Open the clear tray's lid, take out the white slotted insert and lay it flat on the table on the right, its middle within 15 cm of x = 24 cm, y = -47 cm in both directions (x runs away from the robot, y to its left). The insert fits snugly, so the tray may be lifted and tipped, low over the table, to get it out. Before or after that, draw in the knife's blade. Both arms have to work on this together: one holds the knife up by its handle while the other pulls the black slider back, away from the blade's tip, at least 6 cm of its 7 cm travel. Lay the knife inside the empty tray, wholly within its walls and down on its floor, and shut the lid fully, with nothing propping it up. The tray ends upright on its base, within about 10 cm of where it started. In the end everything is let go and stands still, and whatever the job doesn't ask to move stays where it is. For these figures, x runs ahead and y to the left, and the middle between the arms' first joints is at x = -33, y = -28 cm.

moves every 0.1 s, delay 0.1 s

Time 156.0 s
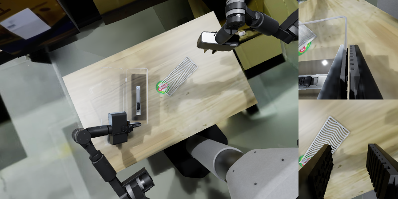C585 R569736326500600501599501490032e642707337 L485766240585549519507524403002e478749163

L444519432496473504499e513522435
L458514442496479504499e511514449
L475507462498487503499e508508468
L491503484499495501499e503503487
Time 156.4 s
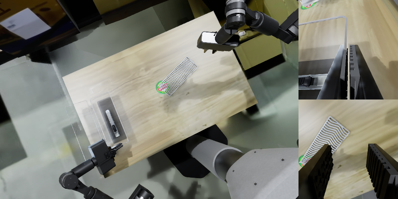C585 R569736326500600501599501490032e642707337 L464773215572554544539521410002e482757141

L498501496
hold
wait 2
L500505500
L501510500499500501499
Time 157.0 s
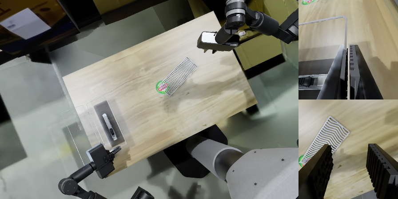C585 R569736326500600501599501490032e642707337 L463774213570555546541521411002e482758138

L501510500
L501508500498500499499
L500504499499500499533
L500501500500500500533
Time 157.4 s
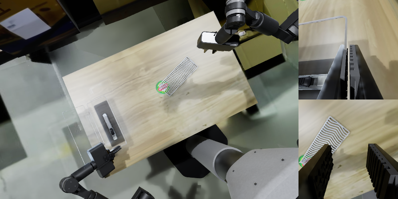C585 R569736326500600501599501490032e642707337 L463777213570555545542520411009e483758137

L500500500499500500518
hold
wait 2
L498495499
L497490498
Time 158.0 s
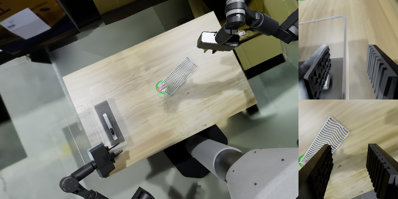C585 R569736326500600501599501490032e642707337 L463777213570555545541520411034e482758137

L496488497
L495487497
L495487498
L496488498
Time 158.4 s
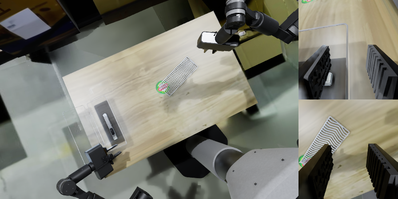C585 R569736326500600501599501490032e642707337 L461772212570555545541519411034e481757138

L497487499
L498486500
L498486500
L499487500
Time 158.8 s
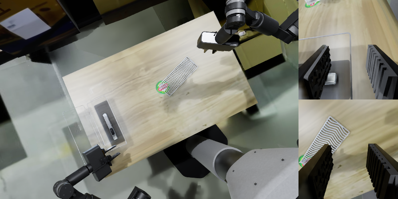C585 R569736326500600501599501490032e642707337 L461767212570555545541519411034e479756139

L499486500
L499486500
L498486500
L498487500
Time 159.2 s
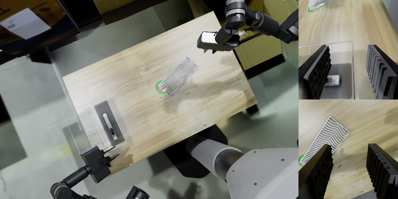C585 R569736326500600501599501490032e642707337 L460761211570555545541519411034e477755140

L499487500e499498509
L499486499e499498510
L499491501
L499497501
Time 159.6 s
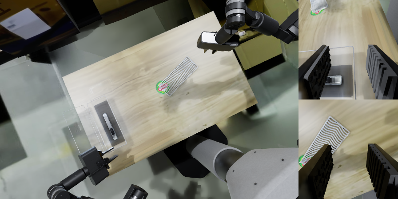C585 R569736326500600501599501490032e642707337 L460756211570556545541519411034e476754143

hold
hold
L499499502499500499500e498499500
L497496508497499497500e490494499
L494492515493498495500e480488499
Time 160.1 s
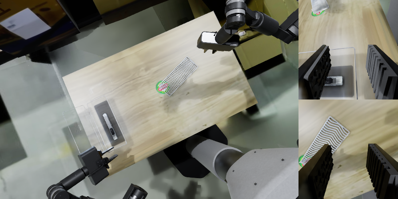C585 R569736326500600501599501490032e642707337 L459754213571555544542517411034e473752143

L490490519489497494500e469481498
L486489522486496493500e461474497
L483488523481494491500e455466496
L479490521477490490500e452459494
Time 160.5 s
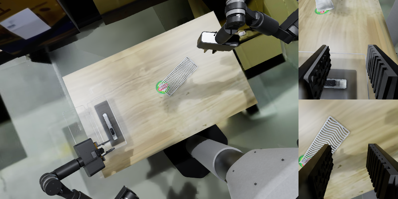C585 R569736326500600501599501490032e642707337 L456751221575554539548496412034e462744142

L473495517474486490500e453454492
L467499512471483491500e454450490
L461503505469479492500e458447488
L455505498470475492500e463446485
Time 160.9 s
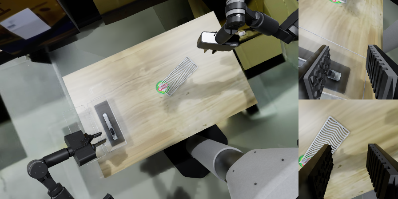C585 R569736326500600501599501490032e642707337 L446749229575557534562455436034e443726139

L447508491470472493500e468446483
L442509484472471494500e473448484
L442508479476471496500e479453483
L445507476479473497500e484460483
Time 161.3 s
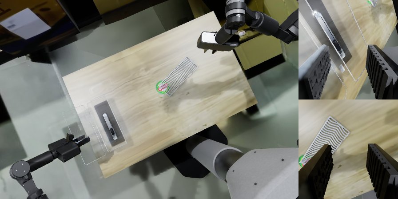C585 R569736326500600501599501490032e642707337 L425753226567564538571431490034e431705133

L450505475483476498500e489466486
L461503479489482499500e492475489
L477501486494489499500e496485493
L491500494497496500500e498494498
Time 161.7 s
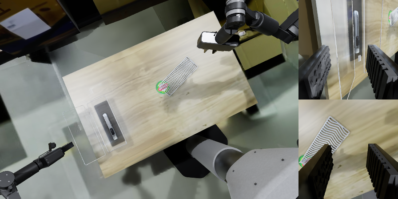C585 R569736326500600501599501490032e642707337 L407755218557570543566430527034e426693128

L498500499
hold
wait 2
L503505500502498498500
L505510501505497495500
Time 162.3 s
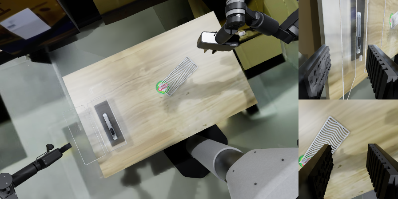C585 R569736326500600501599501490032e642707337 L406755218556570544565430529034e426692127

L506514499505497494500
L507513500505496495500
L507513500505496495500
L507514499504496495500
